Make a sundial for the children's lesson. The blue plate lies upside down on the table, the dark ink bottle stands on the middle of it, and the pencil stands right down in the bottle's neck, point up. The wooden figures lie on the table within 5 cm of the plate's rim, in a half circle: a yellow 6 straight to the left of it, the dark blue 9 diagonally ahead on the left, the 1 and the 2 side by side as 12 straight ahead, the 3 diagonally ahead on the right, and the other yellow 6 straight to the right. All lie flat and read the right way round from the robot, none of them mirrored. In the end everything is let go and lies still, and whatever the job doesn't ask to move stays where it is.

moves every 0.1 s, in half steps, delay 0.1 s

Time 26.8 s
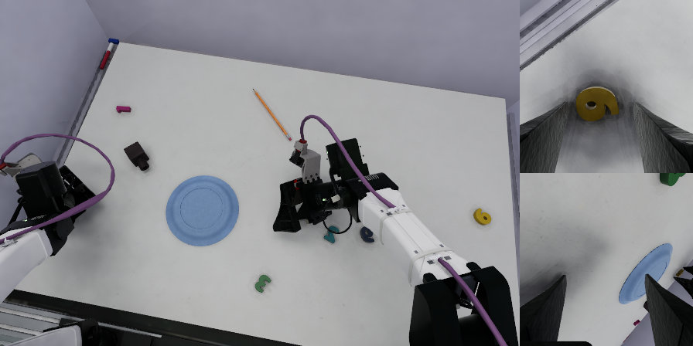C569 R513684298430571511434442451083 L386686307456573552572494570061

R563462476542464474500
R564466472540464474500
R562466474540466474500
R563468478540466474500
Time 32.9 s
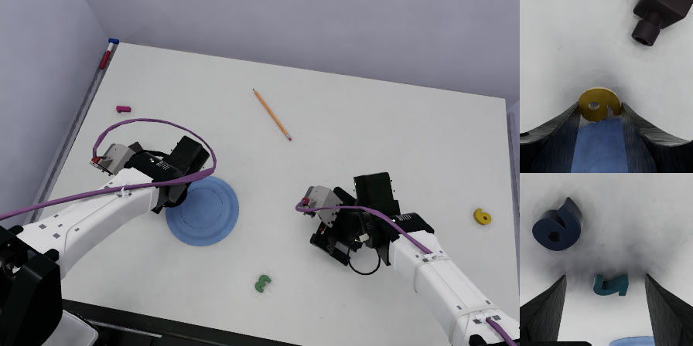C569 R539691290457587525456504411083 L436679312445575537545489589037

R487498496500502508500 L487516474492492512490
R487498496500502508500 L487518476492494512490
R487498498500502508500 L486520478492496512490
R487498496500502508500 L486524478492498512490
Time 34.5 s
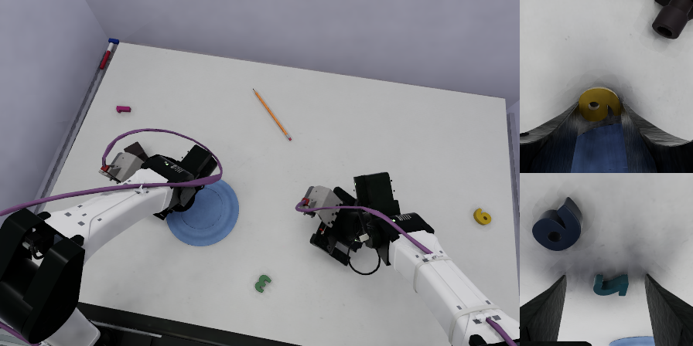C569 R539691290457587525456504411083 L436685309441574532542494591037

R487498496500502508500 L495498497
R487498498500502508500
R487498496500502508500
R487498496500502508500
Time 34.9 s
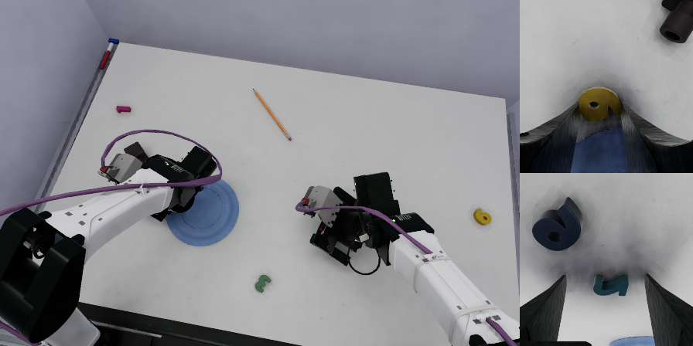C569 R539691290457587525456504411083 L435685308439573531541495591037

R487498496500502508500
R487498496500502508500 L503500504
R487498496500502508500
R487498498500502508500 L503500504
R487498496500502508500 L503498504
R487498496500502508500 L503498504
R487498498500502508500 L503498504
R487498496500502508500
R487498496500502508500 L503498504
R487498496500502508500 L503498504
R487498496500502508500
R487498496500502508500
R487498496500502508500
R487498496500502508500
R487498498500502508500
R484498499500502508500
R480498502500502508500
R480498502500502508500
R482498501500502508500
R484498503500502508500
R484498503500502508500
R484498503500502508500
R482498501500502508500
R482498501500502508460
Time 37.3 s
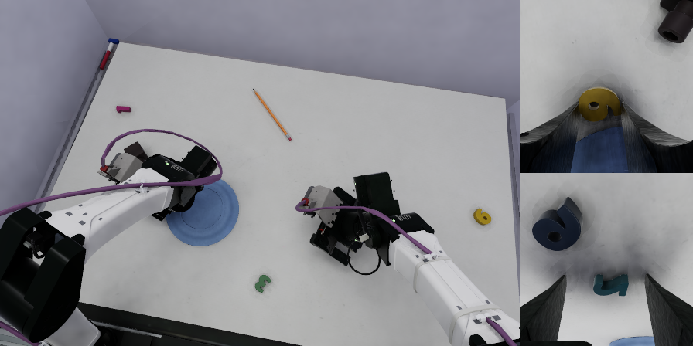C569 R539691290457587525456504411083 L435685308439573531541495591037

R484498501500502508460
R484498503500502508460
R484496501500502508460
R486496501500502508460
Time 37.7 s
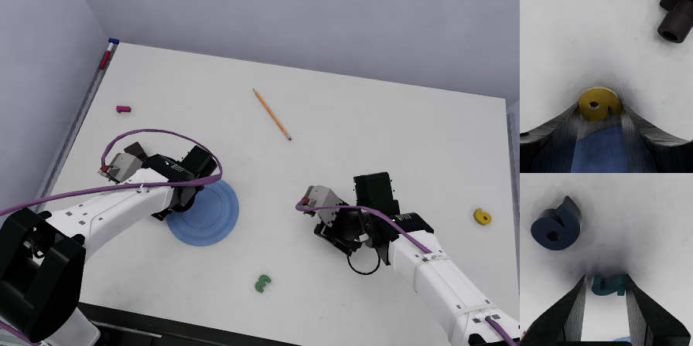C569 R538691290457586525455504411041 L435685309439573531541495591037

R486496501500502508467
R486496501500502508467
R486496501499502506467
R485496499499502506490
R488496500499502506490
R487496498499502506490
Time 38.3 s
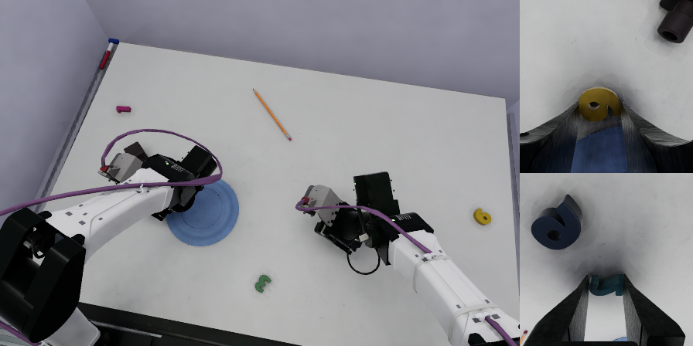C569 R538691291456586526455504411035 L435685309439573531541495591037

R489498496499500506490
R489498494497500507490
R490498492497500505490
R490498492
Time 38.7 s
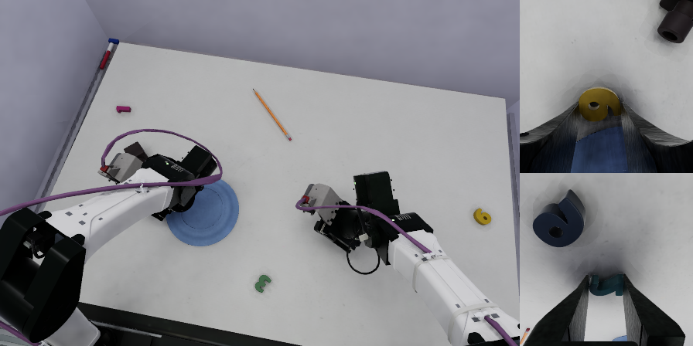C569 R538691291456585527454505411035 L435685309439573531541495591037

R492498491
R493498493
R495498493
R499498494
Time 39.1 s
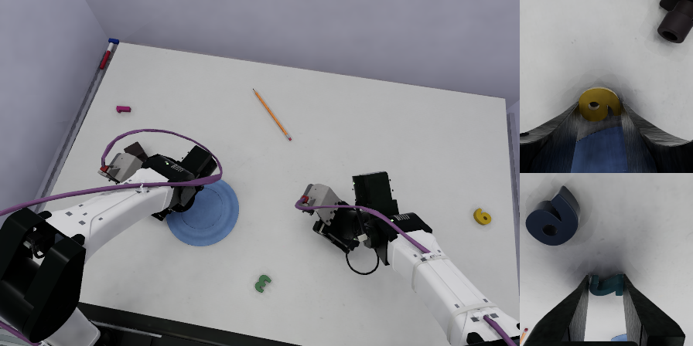C569 R537691291455585527454504411035 L435685309439573531541495591037

R501498496
R504498497
R504498497
R504494497 L500500500500500500514
R502488498 L500500500500500500512
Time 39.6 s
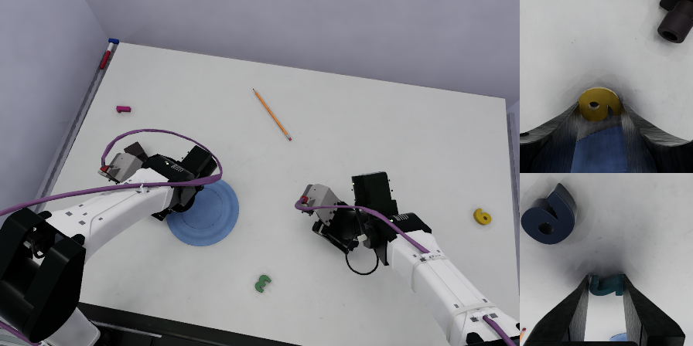C569 R536690291454585526455503411035 L435685309439573531541495591037

R502478498 L500496498500500500512
R504466497 L500490500
R500440500500502502490 L500468500
R497416505 L500448498
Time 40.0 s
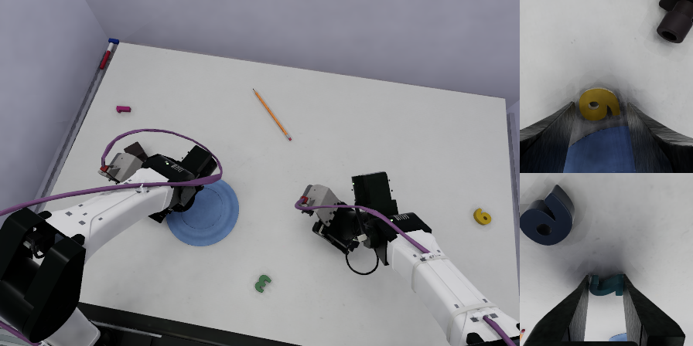C569 R536690290454585525455502411035 L435685309439573532541495591048

R484402525507506515490 L499434496500502498500
R472396544513512526490 L499424492499502496500
R456412555513518538490 L509432496499506484500
R448428559511522547490 L521446502497508474500
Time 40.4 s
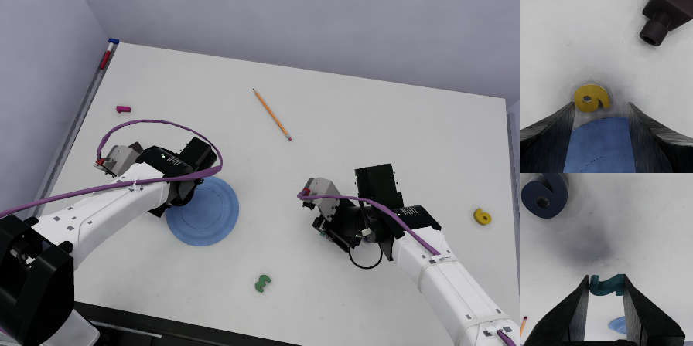C569 R534682290450583524453497412035 L437677311441573533541492591048

R444432572514526552490 L534466508495514462500
R441430587519528555490 L541478515495516454500
R438432591519528557490 L551484523498518445500
R438438589519528559490 L561482529501520441500
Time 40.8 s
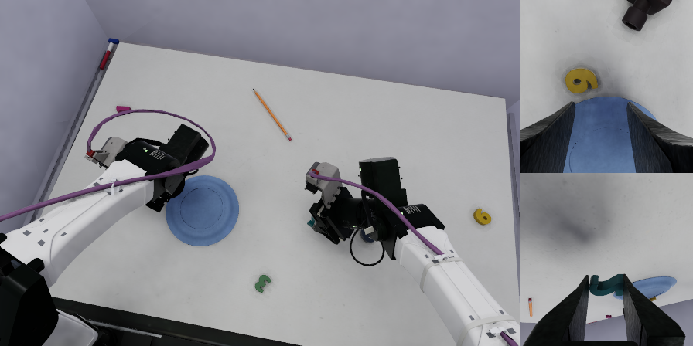C569 R527676296437571531444486418035 L440673312455582534543487589048

R439448585515528560490 L567480532503520438500
R440454581513528559490 L569480534505522438500
R440452581513528559490 L572478535506522438500
R438444583517528558490 L575474539508522435500
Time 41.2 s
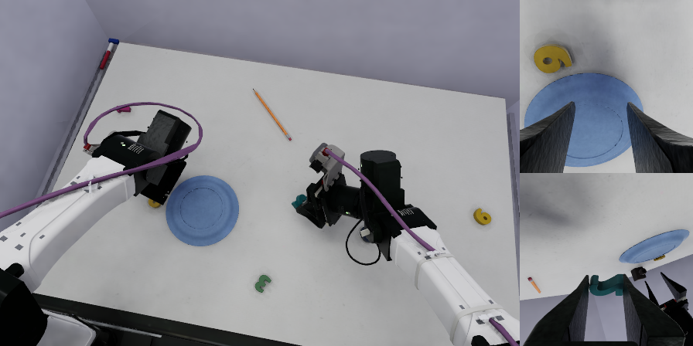C569 R520672304427555541439474425035 L445673315476591535544478587048

R438438583519528559490 L577470538508522435500
R434434582519526559490 L576468536508524435500
R434430580522526561490 L577468538510524435500
R438426579522528561490 L577468538510524433500
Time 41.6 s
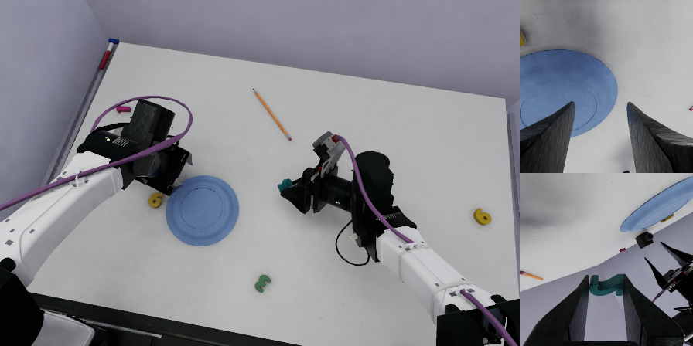C569 R512670314422533553438457435035 L452672321507593536541465584048

R442424580523530559490 L577472540510522433500
R446420581523534559490 L578476538508524433500
R448416581523536559490 L578482538506524436500
R449408585526536560490 L578482536506524436500
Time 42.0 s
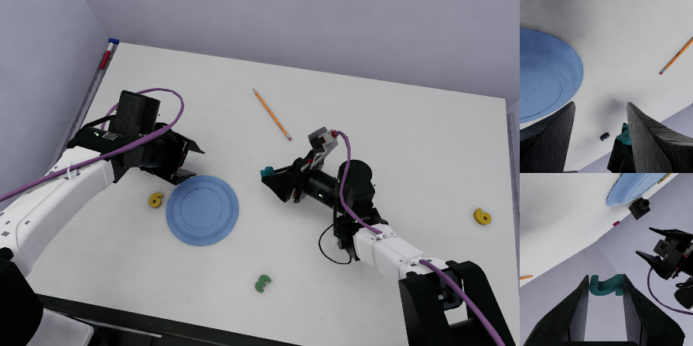C569 R503669320422515561443442442035 L459670326535586537534452581048

R455402584528532552490 L577476538508524433500
R462402578529530545490 L575468541509522431500
R479410561528524531490 L573462539512520433500
R493420548527520523490 L566460536510518437500
